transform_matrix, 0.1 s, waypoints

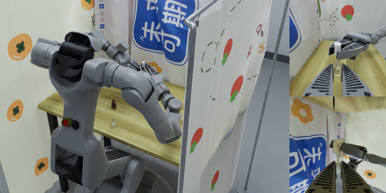R 589 78 236, 51 82 26, -85 53 0, 16. L 588 79 176, 7 -87 -49, -100 -8 0, 26. Camera -967 -812 1278, 71 40 -57, 49 -87 0
right matrix: 0.139 -0.847 0.513 0.589 0.217 0.532 0.819 0.078 -0.966 -0.002 0.257 0.236; gripper: 0.016
left matrix: 0.040 -0.996 0.074 0.588 -0.488 -0.084 -0.869 0.079 0.872 -0.002 -0.490 0.176; gripper: 0.026

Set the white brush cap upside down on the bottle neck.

right matrix: 0.139 -0.849 0.510 0.588 0.223 0.528 0.819 0.079 -0.965 0.000 0.263 0.235; gripper: 0.012
left matrix: 0.038 -0.996 0.077 0.588 -0.495 -0.086 -0.865 0.077 0.868 -0.006 -0.496 0.175; gripper: 0.000
